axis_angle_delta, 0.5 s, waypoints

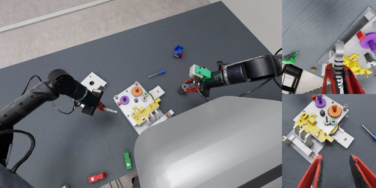R 315 -196 257, 39 54 -75, 79 -61 -3, 31. L 397 162 176, -21 -26 -94, 73 -68 3, 10. Camera 169 76 773, 34 -15 -93, -40 -91 0

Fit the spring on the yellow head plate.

right position: 4.8 12.5 4.8; rotation: 0.69 -0.48 0.54 19.9; gripper: 3.2
left position: 1.2 -10.9 7.7; rotation: -0.32 0.42 0.85 17.7; gripper: 0.0
